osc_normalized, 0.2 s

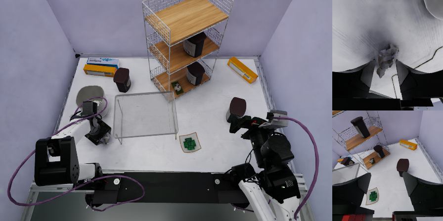R 182 -292 286, 100 2 -9, -1 -96 -27, 91. L 216 316 19, 24 13 -96, 79 -61 12, 52. Camera -156 -10 940, 49 2 -87, 0 -100 -2

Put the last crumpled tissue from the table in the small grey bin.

[0.000, 0.000, 0.000, 0.000, 0.000, 0.000, -1.00, 0.000, 0.000, 0.000, -0.001, 0.001, -0.007, 0.12]
